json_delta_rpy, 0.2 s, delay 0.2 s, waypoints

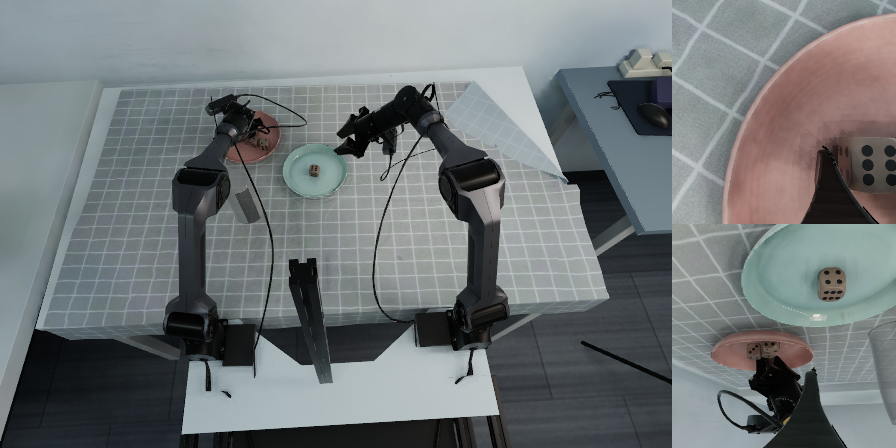R 444 -30 141, 12 71 -70, -99 17 1, 49. L 576 274 23, 42 26 -87, 49 -87 -2, 37. Camera -196 -7 937, 46 0 -89, -4 -100 -2

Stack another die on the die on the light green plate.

{"right": {"position": {"x": 0.2, "y": 0.6, "z": 0.2}, "rotation": {"roll": -0.3, "pitch": -0.3, "yaw": 0.1}, "grip": 0.50}, "left": {"position": {"x": 3.8, "y": -0.9, "z": 2.6}, "rotation": {"roll": -0.5, "pitch": -1.2, "yaw": -1.3}, "grip": 0.00}}
